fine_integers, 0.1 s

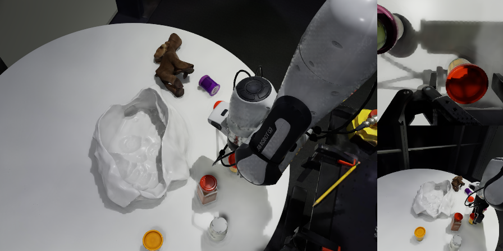R 417 -4 47, -3 0 -100, -52 85 1, 69. Camera 391 425 972, 18 -46 -87, -93 -37 0
41669,-414,4696,8399,-29963,-98,6864

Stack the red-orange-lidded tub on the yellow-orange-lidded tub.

42092,-364,4494,8642,-30188,-49,6806
